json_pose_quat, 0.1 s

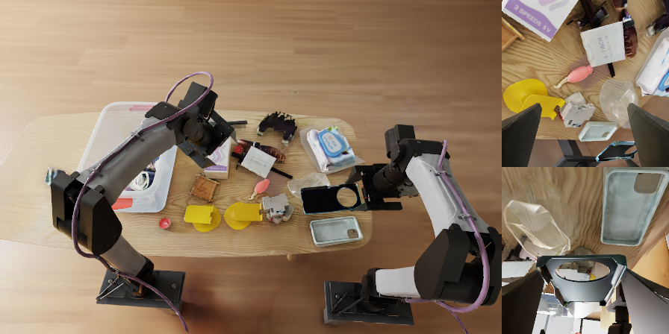R 246 -262 140, 10 15 -98, -98 -15 -12, 77. L 342 115 193, 45 -18 -87, 63 -63 46, 87. Camera -137 3 865, 54 3 -84, 6 -100 0
{"right": {"position": [0.246, -0.262, 0.140], "rotation": [0.088, -0.757, 0.647, 0.011], "gripper": 0.077}, "left": {"position": [0.342, 0.115, 0.193], "rotation": [0.180, 0.887, 0.388, 0.175], "gripper": 0.087}}

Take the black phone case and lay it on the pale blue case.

{"right": {"position": [0.219, -0.284, 0.127], "rotation": [0.067, -0.772, 0.630, 0.053], "gripper": 0.066}, "left": {"position": [0.341, 0.120, 0.193], "rotation": [0.164, 0.914, 0.338, 0.156]}}
